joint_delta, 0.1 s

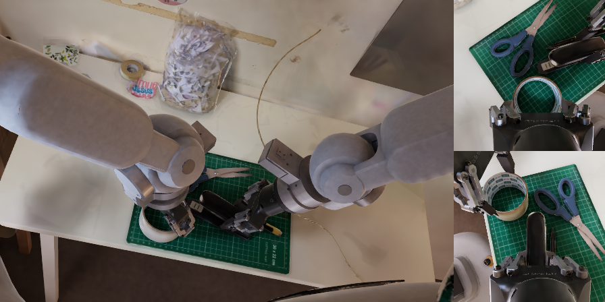R joints -143 -57 60 117 98 -16 16, 353 -108 22, 18 29 -94, 85 -53 0, 31. L joints -29 -65 102 -111 -123 28 -32, 362 12 31, 15 -19 -97, -79 -62 0, 79. Camera 7 191 846, 48 -32 -81, -18 -95 27

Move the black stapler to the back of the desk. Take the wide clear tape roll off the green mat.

R514503503510509490500469 L487506497491491507499490
